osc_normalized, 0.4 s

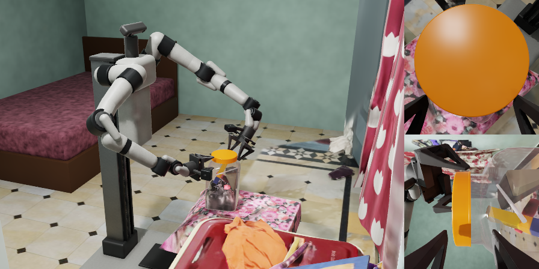R 391 -95 224, 55 84 -2, 0 -3 -100, 47. L 465 3 237, -41 -36 -84, -69 73 3, 90. Camera 929 -1646 950, -33 88 -34, 94 35 0

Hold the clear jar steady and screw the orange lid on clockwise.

[-0.150, -0.191, 0.093, -0.058, 0.044, -0.014, -0.07, 0.003, 0.143, 0.159, -0.053, 0.030, 0.231, -0.99]
